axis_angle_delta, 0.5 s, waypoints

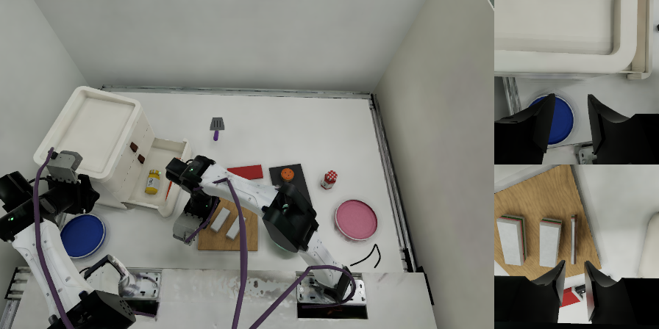R 209 75 89, -22 9 -97, 33 94 2, 23. L 211 389 207, 75 -13 -65, -16 -99 1, 42. Camera -89 -42 963, 47 0 -88, 3 -100 2

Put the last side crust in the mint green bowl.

right position: 0.2 -0.2 -3.4; rotation: -0.32 0.70 -0.64 1.1; gripper: 2.2
left position: 0.0 0.0 0.0; gripper: 4.2
